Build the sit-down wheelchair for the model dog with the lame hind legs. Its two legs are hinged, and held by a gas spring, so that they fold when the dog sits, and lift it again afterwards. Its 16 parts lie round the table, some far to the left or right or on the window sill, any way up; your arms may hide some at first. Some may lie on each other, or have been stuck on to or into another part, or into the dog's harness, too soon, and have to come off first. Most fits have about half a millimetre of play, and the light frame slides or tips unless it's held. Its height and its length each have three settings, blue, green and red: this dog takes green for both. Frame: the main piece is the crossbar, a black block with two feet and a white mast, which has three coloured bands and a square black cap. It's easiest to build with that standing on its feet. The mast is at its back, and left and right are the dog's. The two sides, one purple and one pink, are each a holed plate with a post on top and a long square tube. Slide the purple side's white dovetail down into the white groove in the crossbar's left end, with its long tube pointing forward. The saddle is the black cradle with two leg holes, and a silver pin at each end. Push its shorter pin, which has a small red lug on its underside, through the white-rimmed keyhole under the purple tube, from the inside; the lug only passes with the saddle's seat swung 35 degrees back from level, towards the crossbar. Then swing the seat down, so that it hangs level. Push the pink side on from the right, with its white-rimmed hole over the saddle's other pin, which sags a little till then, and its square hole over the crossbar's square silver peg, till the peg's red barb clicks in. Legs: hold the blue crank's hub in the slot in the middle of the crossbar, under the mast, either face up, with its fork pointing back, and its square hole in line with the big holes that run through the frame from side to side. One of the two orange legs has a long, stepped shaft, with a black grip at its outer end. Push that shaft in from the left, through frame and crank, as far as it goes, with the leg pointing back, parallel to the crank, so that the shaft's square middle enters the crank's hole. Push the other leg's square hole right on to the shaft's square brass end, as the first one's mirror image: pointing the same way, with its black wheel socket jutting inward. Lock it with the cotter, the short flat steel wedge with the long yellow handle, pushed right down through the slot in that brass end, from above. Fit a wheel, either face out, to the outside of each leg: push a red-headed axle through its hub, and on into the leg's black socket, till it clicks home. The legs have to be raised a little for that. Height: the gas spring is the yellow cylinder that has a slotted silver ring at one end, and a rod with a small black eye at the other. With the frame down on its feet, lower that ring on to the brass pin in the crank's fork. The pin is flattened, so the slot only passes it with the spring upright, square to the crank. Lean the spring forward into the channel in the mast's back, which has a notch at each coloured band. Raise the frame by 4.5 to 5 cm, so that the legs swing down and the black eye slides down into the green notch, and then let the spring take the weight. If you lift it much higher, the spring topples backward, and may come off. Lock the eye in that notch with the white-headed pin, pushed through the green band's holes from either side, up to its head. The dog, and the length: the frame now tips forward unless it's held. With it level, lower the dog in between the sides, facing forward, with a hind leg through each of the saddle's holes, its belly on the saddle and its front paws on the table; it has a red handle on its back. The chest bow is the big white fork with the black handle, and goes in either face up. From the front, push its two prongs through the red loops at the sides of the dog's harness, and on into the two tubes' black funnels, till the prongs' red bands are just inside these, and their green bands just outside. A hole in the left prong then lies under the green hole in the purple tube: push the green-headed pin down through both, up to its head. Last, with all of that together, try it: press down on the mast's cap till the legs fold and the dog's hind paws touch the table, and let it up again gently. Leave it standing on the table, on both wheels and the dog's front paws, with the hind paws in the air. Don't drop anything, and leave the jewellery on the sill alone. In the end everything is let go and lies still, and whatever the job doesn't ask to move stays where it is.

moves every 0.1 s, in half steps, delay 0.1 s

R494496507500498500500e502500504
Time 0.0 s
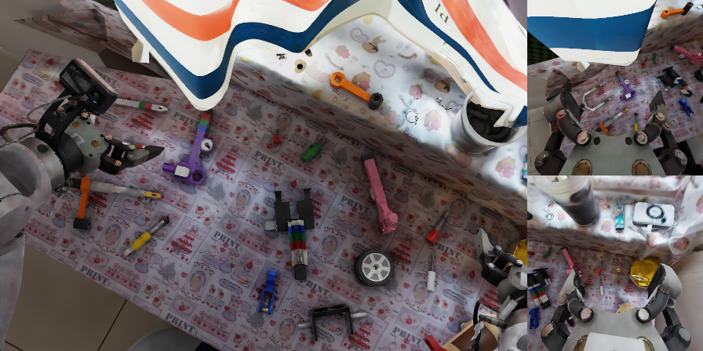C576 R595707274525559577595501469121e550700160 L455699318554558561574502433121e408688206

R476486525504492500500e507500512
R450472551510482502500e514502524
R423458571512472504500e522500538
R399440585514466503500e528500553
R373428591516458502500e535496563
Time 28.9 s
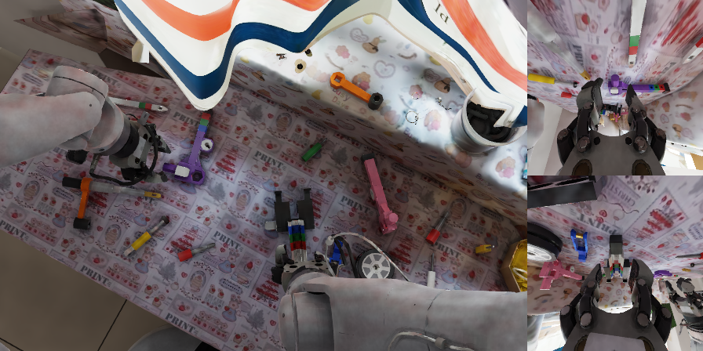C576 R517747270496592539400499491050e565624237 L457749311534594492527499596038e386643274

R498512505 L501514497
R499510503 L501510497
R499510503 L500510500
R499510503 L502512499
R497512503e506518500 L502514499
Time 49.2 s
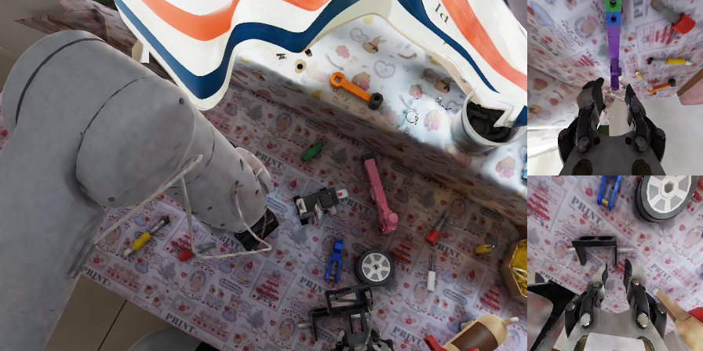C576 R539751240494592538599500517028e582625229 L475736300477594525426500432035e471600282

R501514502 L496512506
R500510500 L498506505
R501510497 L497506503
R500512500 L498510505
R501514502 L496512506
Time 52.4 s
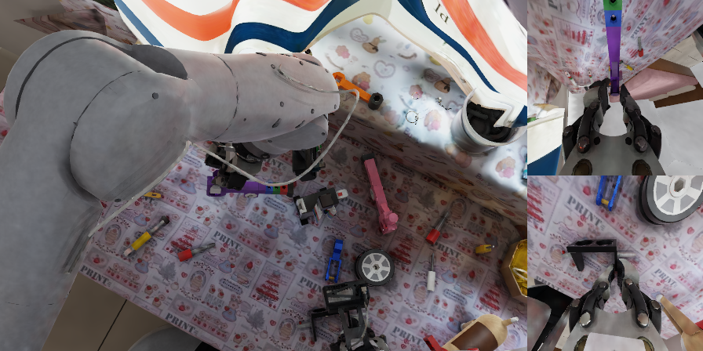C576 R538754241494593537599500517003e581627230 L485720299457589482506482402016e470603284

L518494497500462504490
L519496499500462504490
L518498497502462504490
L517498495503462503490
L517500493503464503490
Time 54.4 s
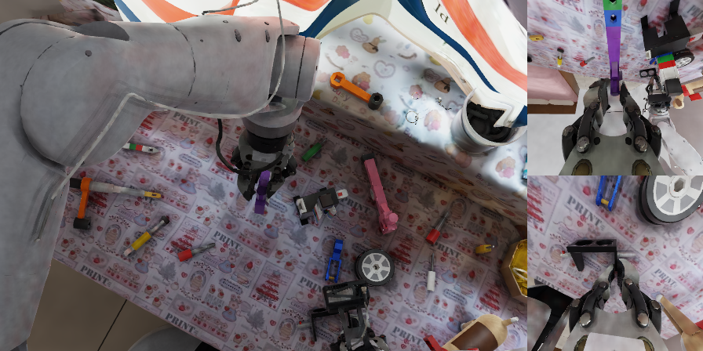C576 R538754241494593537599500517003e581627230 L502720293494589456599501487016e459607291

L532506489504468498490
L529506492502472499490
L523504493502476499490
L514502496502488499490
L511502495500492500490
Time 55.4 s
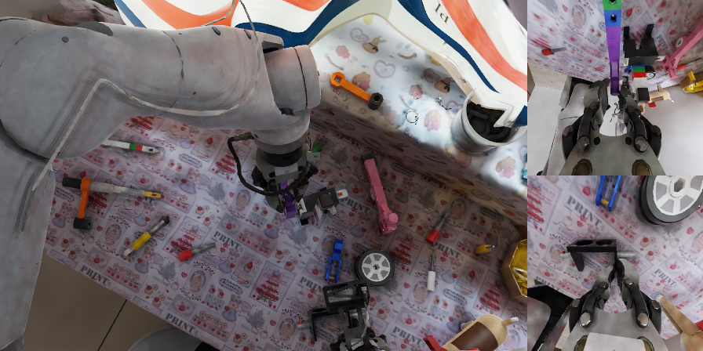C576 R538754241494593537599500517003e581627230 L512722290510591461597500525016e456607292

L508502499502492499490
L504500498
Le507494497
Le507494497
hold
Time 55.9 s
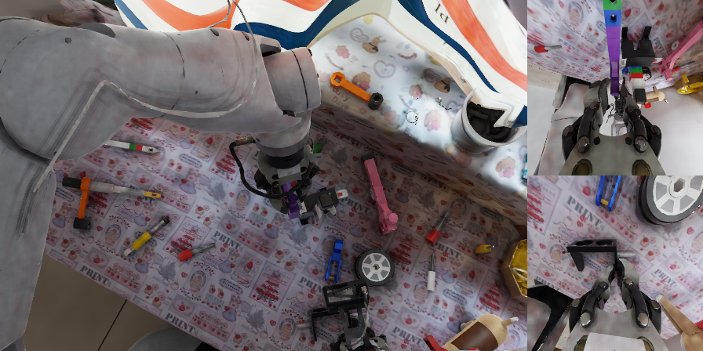C576 R538754241494593537599500517003e581627230 L513723290512592462596500528016e457606291

hold
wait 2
L504504498
L506508498499498498490
L506510498
L505510502
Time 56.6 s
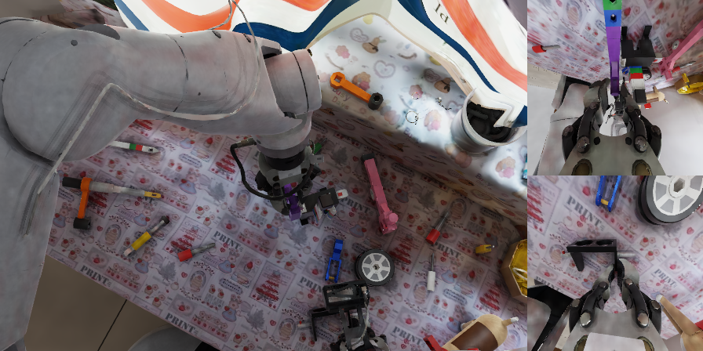C576 R538754241494593537599500517003e581627230 L514724290512591462596499529016e457607291

L508510503
L508510503
L507510501
L505510502e514502496
L503510501e514502496
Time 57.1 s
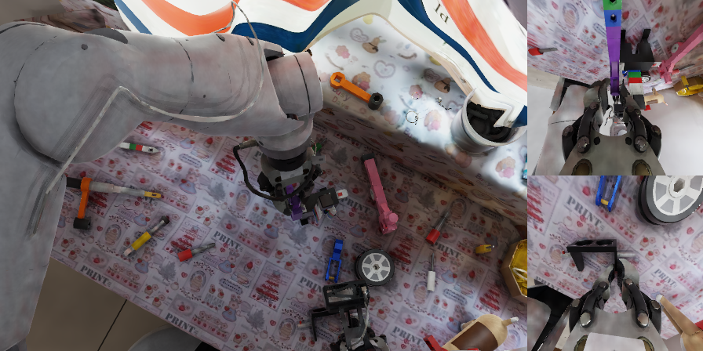C576 R538754241494593537599500517003e581627230 L515726290513591461596499529016e459609291

L499510503
L502510504
L501510502
L499510503
L499512503
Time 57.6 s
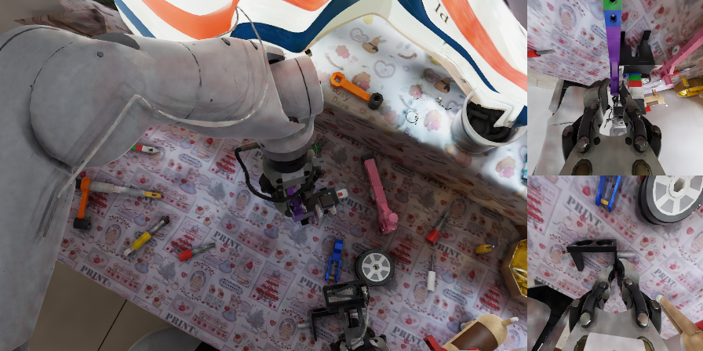C576 R538754241494593537599500517003e581627230 L515728290513591462596499529016e460610291

L501514502
L500500500
L500500500500500500490
hold
hold
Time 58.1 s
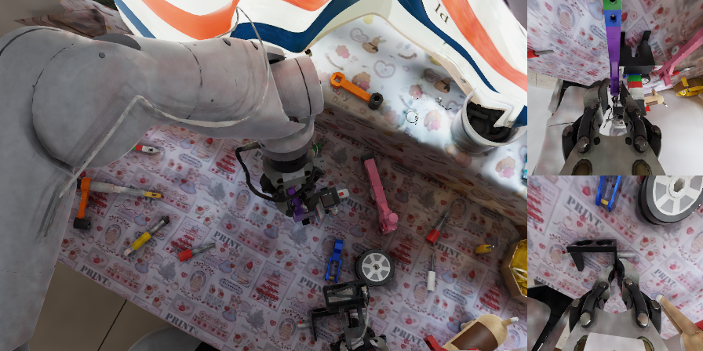C576 R538754241494593537599500517003e581627230 L515728290513591461596499529016e461610291

hold
hold
L499502503502498499490
L500502504506498500490
L500504504
L499504507
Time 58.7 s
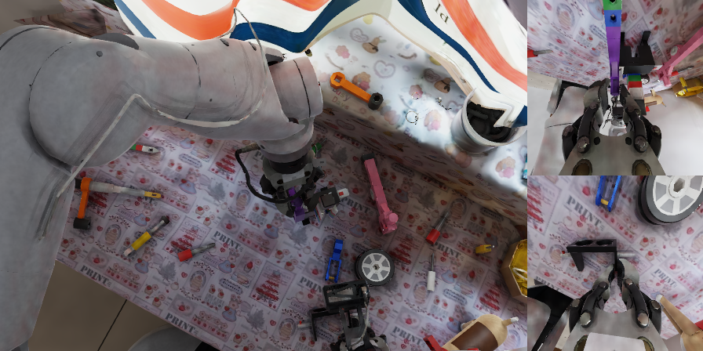C576 R538754241494593537599500517003e581627230 L516728290514592463595498530016e460610291

L500504504
L499506503
L499510503
L500500500500500500490
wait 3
L501502502
L500502504502498499490
L500502504
L500504506
L502504504
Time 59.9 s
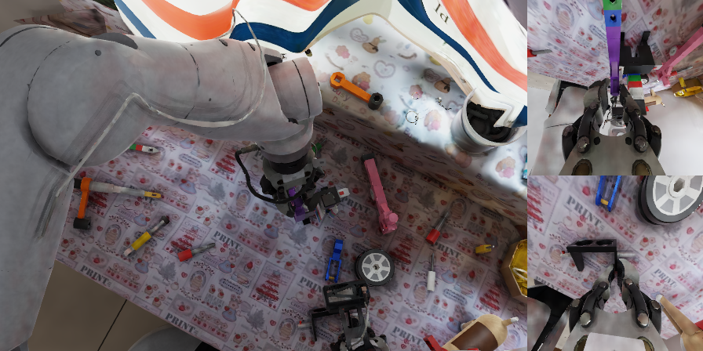C576 R538754241494593537599500517003e581627230 L516728290514592463595498531016e460610291

L503504503
L500504500
hold
L497504499
L496504500
L494504500
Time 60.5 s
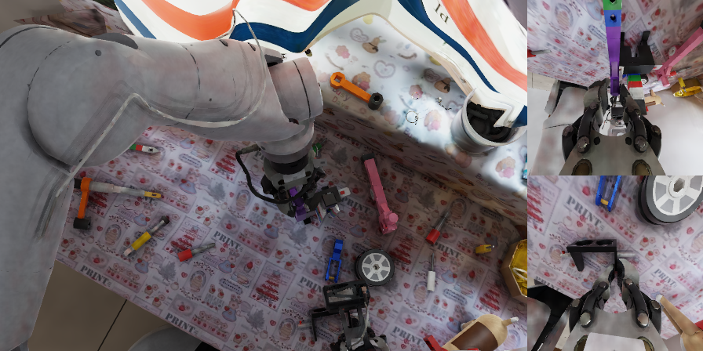C576 R538754241494593537599500517003e581627230 L516728290515592463595497531016e460610291

L494504502
L495504504
L495504504
L497504503
L497504503
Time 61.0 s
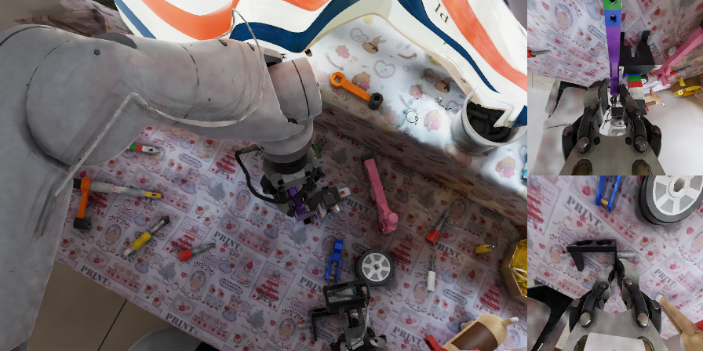C576 R538754241494593537599500517003e581627230 L516728290515592463595497531016e460610291

L497506503
L498508501
L498512501
L500500500
L500500500500500500490
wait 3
L500498500
L500492500
L500490500
L500488500
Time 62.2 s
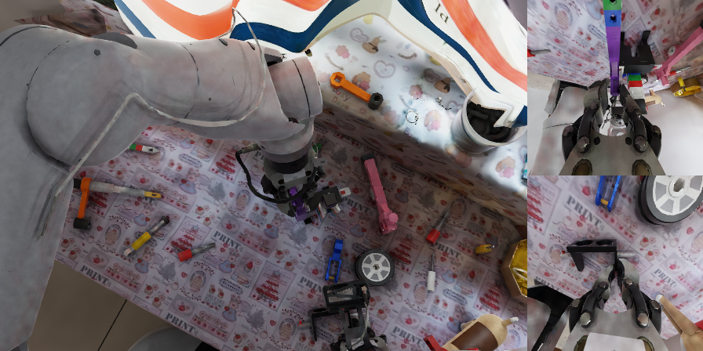C576 R538754241494593537599500517003e581627230 L516728290515592463595497531016e460610291

L501488502
L502488504
L503492501
L503496501
hold
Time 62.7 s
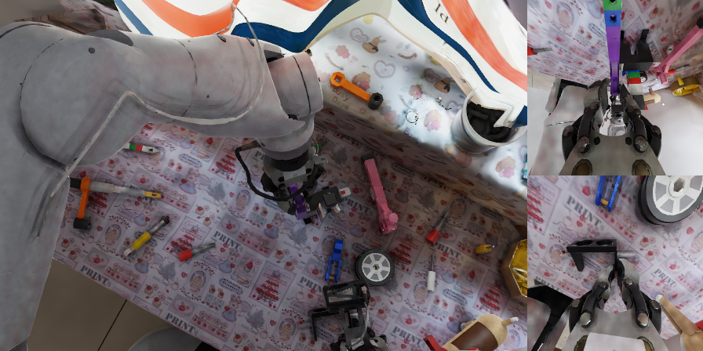C576 R539755241494593537599500517003e581627230 L516726291515592463595497531016e460608291

hold
L502500499
L502504499
L502508499
L503508501
L503508501
L501508502
L500508500
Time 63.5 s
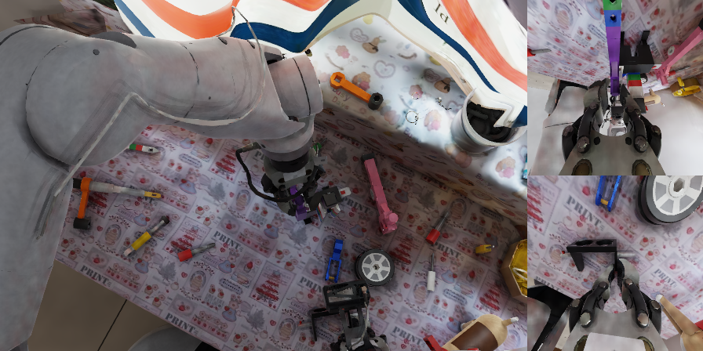C576 R539755241494593537599500517003e581627230 L516728290515591462595497532016e460610291

L501508502
L501512502
L500500500
L500500500500500500490
hold
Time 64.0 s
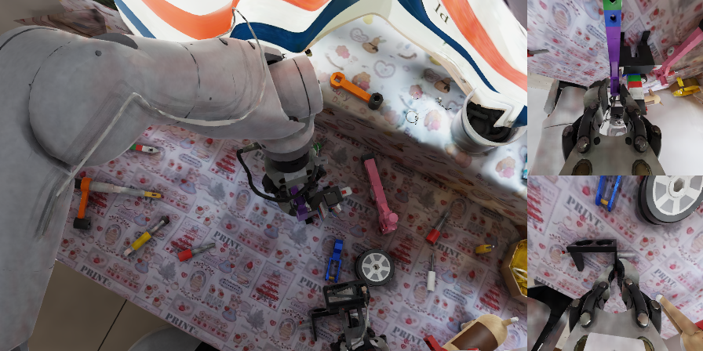C576 R539755241494593537599500517003e581627230 L517728290516591462595497532016e460610291

hold
hold
hold
L501502502503498501490
hold
L502502504
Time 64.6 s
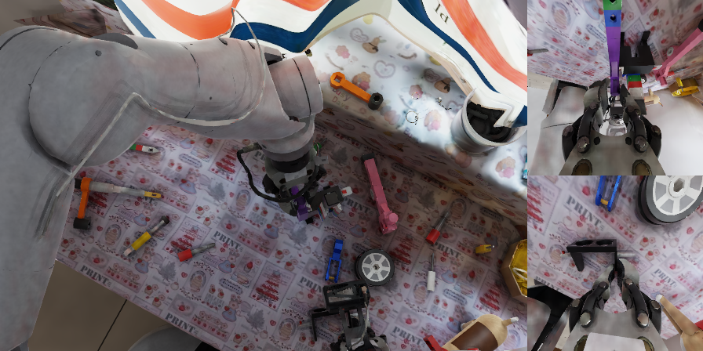C576 R539755241494593537599500517003e581627230 L517728290516591463594497533016e460610291

L500502504
L501504502
hold
L500504500
L499504498
L497504499
L500500500
hold
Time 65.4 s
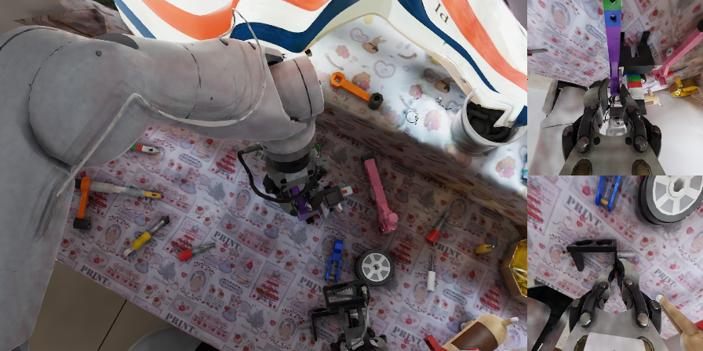C576 R539755241494593537599500517003e581627230 L517728290516592463594497533016e460610291

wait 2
L501502502
L502502504503500501490
L502502504
L502502504
L503502503
L505502502
L503504501
L501504497
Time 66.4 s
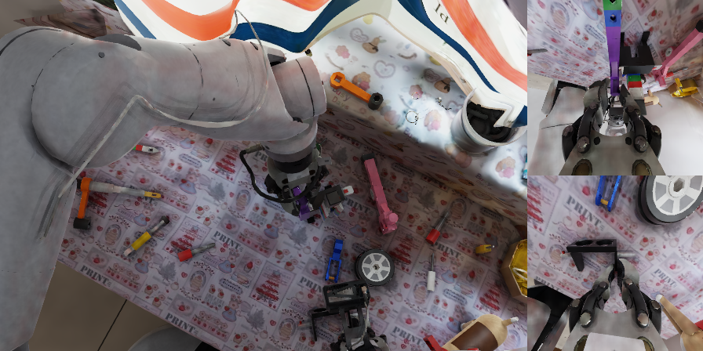C576 R539755241494593537599500517003e581627230 L518728291515592463594497533016e461610291

L498502496
L497502497
L494502496
L494502496
L493502499
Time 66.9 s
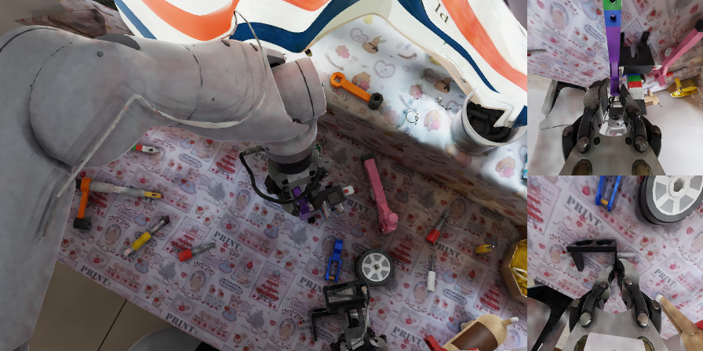C576 R539755241494593537599500517003e581627230 L518728290516592464594497533016e460610291

L493502499
L492502501
L493502503
L495502504
L498502505
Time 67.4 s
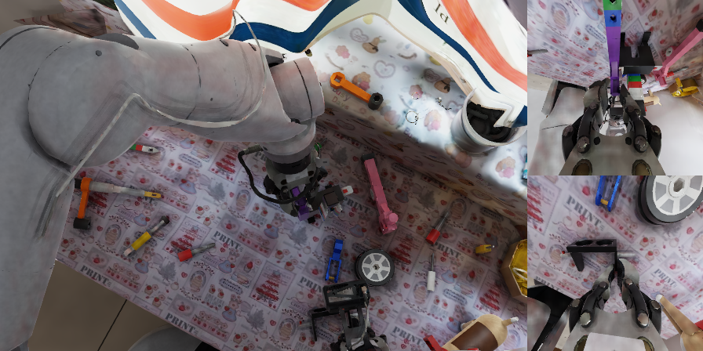C576 R539755241494593537599500517003e581627230 L517728291516592464594497533016e460610291

L498502505
L500502504
L499504503
L498504501
L497504499
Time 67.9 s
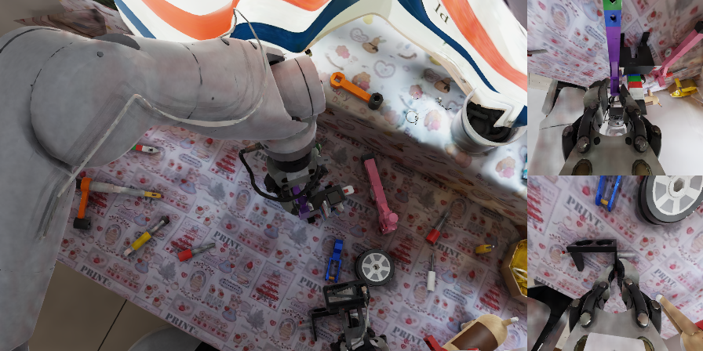C576 R539755241494593537599500517003e581627230 L518728291516592464594497533016e460610291

L497506499
L497510499
L500500500
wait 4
L500498500
L500496500
L502496499
L506496498502498499490
L506496498
L504496498
L503496501
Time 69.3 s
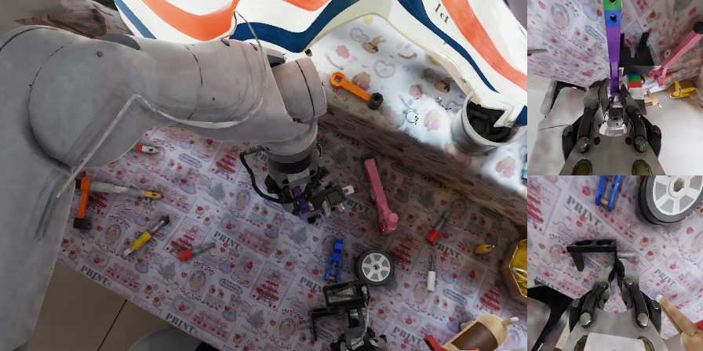C576 R539755241494593537599500517003e581627230 L518728291516592465594497534016e460610291

L503496501
L503496501
L503496501
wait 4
L500502500
L499502503
L499502503
L497504503
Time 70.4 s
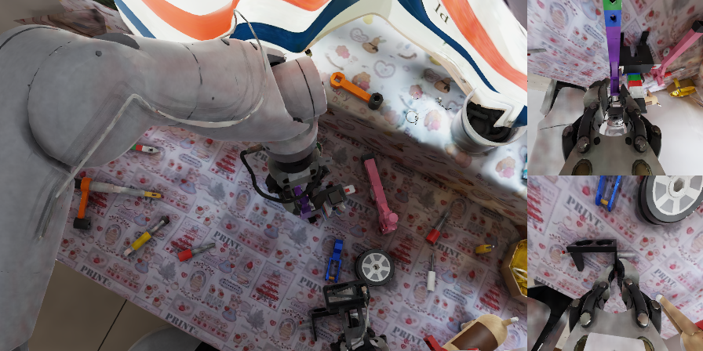C576 R539755241494593537599500517003e581627230 L518728291516592465594496534016e460610291

L497506503
L497508503
L499508503
L499508503
L499506503
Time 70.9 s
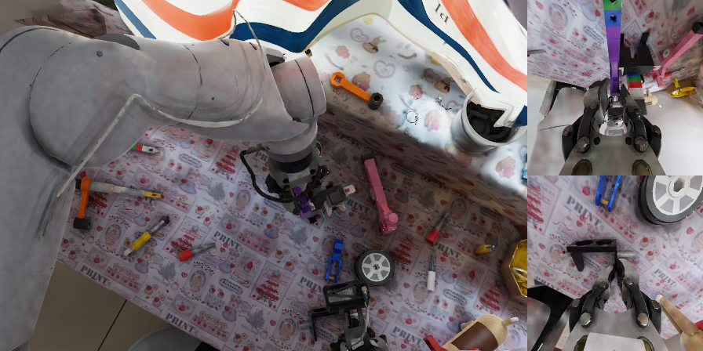C576 R539755241494593537599500517003e581627230 L518729291517592464594496534016e460610291

L500500500
hold
hold
hold
hold
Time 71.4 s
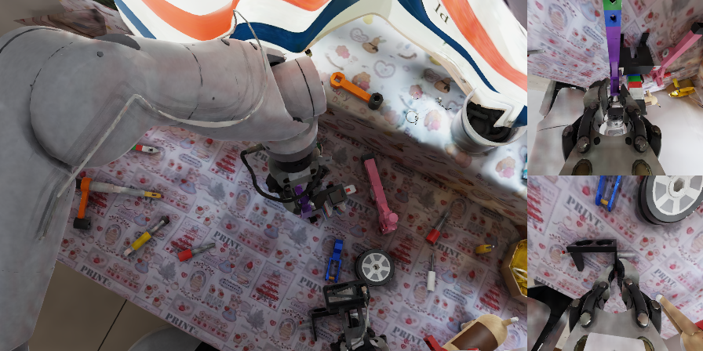C576 R539755241494593537599500517003e581627230 L518728291516592465594496534016e460611291

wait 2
L498502501495500498490
L499502503492498497490
L497504508492498497490
L497502508495498498490
L495502509
L495502509
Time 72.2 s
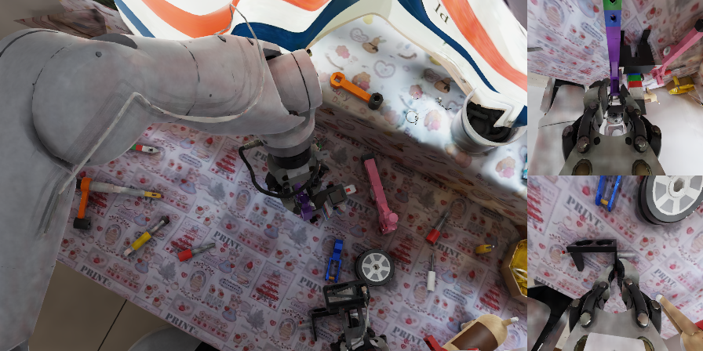C576 R539755241494593537599500517003e581627230 L518729291519590460594496534016e460612292

L495502509
L497502508
L496504506503500501490
L497504503
L498504501505500502490
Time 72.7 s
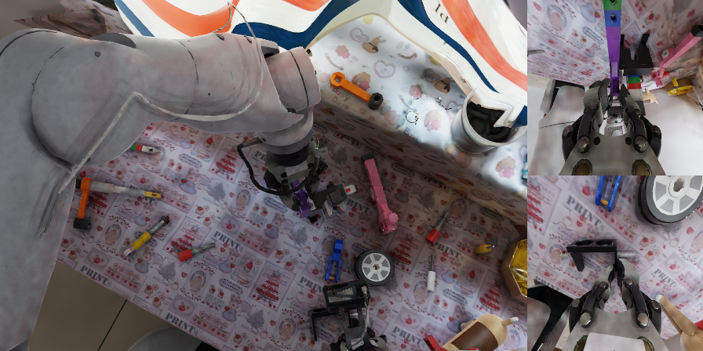C576 R539755241494593537599500517003e581627230 L518729292518590461594496534016e460612292

L500506500
L499506498505500502490
L499506498
hold
hold
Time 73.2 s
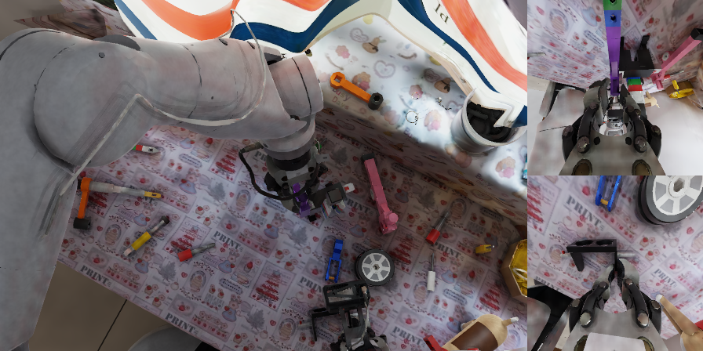C576 R539755241494593537599500517003e581627230 L518730292517592464594496535016e460612291

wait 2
L500506500
L500510500
L500514500
L500514500
L499514503503498501490
L499514503
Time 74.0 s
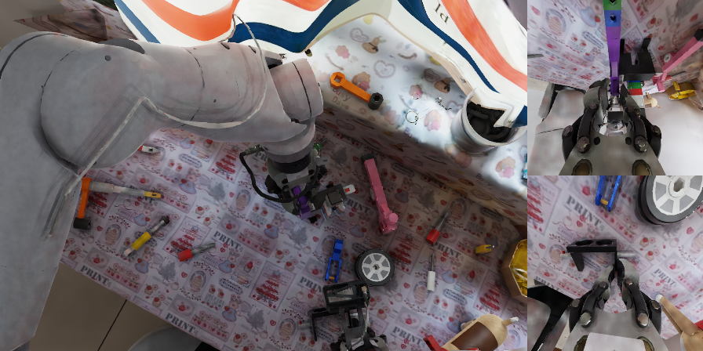C576 R539755241494593537599500517003e581627230 L518733292517592464594496535016e461614291

L499514503
L498514501
L500500500
L500500500
hold
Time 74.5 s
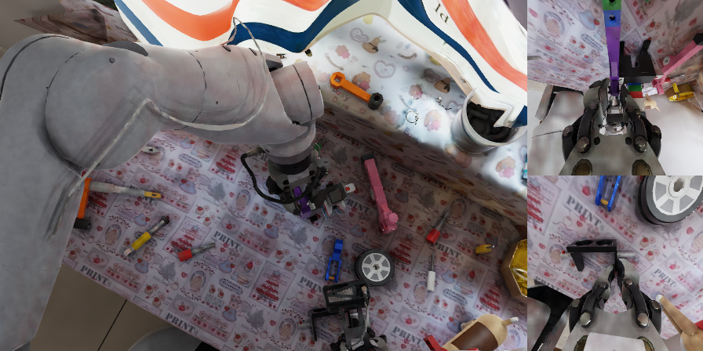C576 R539755241494593537599500517003e581627230 L518734292517592465593496535016e461614291

hold
hold
L498502501499500498490
hold
L498504501
L498508501
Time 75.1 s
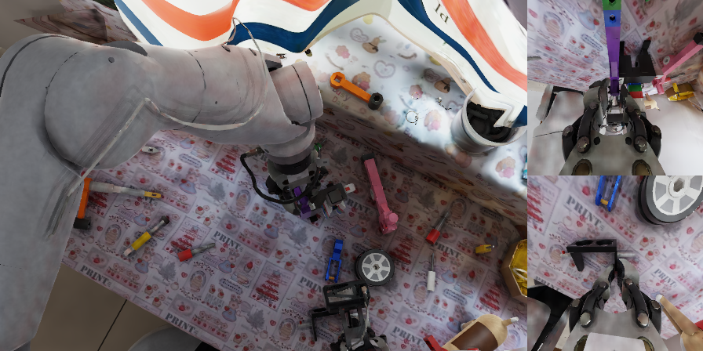C576 R539755241494593537599500517003e581627230 L518734292518592465593496535016e461614291

L496510502
L496512500
L500500500
hold
hold
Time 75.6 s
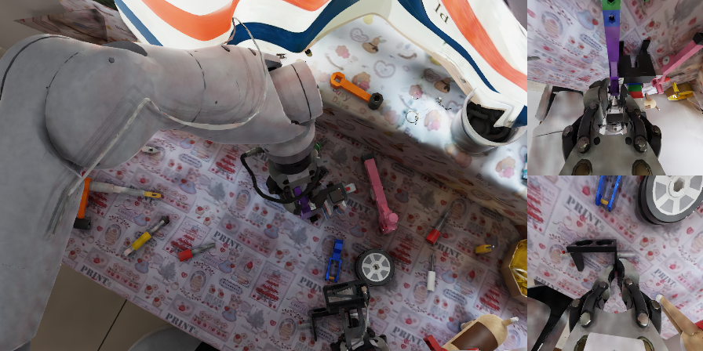C576 R539755241494593537599500517003e581626230 L519734292518592464593495535016e461615292

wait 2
R500482500 L500502500500500500514
R500466500 L500502500500500500513
R500454504 L500500500500500500510
R502454506
R500472506 L496474510
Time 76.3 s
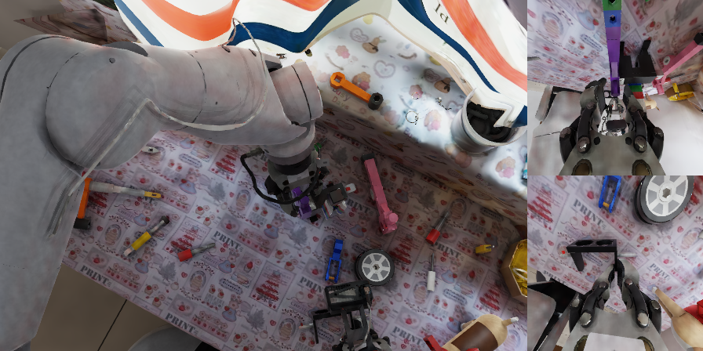C576 R539747240494593536599500517003e582622229 L519734292518592465593496535027e461614291

R500488504 L489446522
R498496501 L503430523493500499509
L514434514488500498509
L521446513490500498506
L527460508492500497509
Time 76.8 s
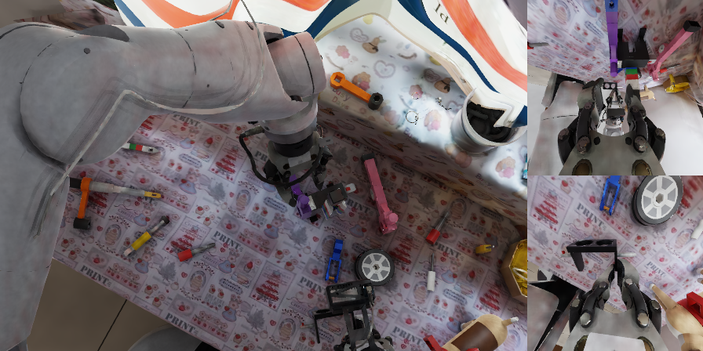C576 R539746240494593536599500517003e582619229 L519720294517589458594498535036e460609291

L532474504495500498508
L529480501497500499505
L523486499497500499500
L519486499
L517488499497500499500e525492487
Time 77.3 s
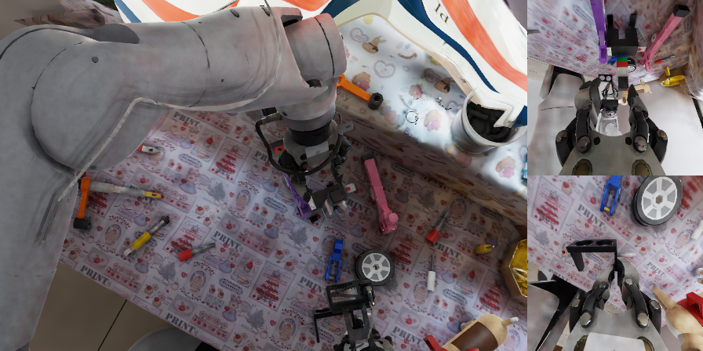C576 R539746241494593536599500517003e582619229 L524716294518588455594499535044e462608290

L515490500e529492486
L509492507500500500500
L509492505
L510492502497500499500
L509494501e520496490
